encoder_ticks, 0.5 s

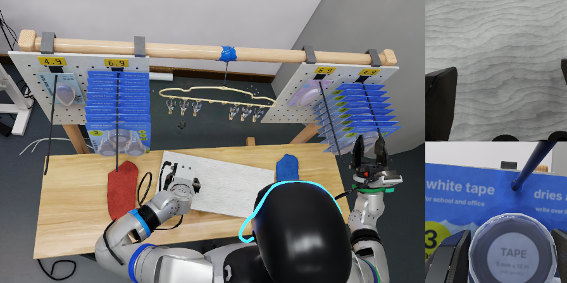R joints -3 -50 -2 18 66 -50 28, 295 -334 332, 84 8 54, 4 -100 8, 46. L joints -29 49 -45 -16 -77 31 46, 272 103 66, 63 -14 -77, -21 -98 0, 63. Camera -5 194 939, 41 -19 -89, -4 -98 19
2015,1482,2021,2253,2798,1478,2368,46,1714,2602,1535,1867,1167,2402,2571,63

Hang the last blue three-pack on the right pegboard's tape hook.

1959,1487,2038,2297,2785,1491,2368,28,1714,2602,1535,1867,1167,2402,2571,64
